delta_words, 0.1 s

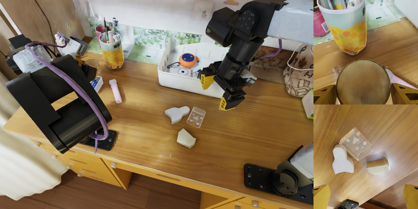R 176 409 322, -17 98 -11, 41 -3 -91, 75. L -236 437 471, 46 52 72, 83 2 -56, 54. Camera 560, 1 82 58, 100 -1 0

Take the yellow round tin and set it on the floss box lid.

R right 1 up 1 away 1 tipaway 1 ccw 1 open 1 L left 8 down 10 near 13 tipaway 2 cw 3 tipright 3 close 40
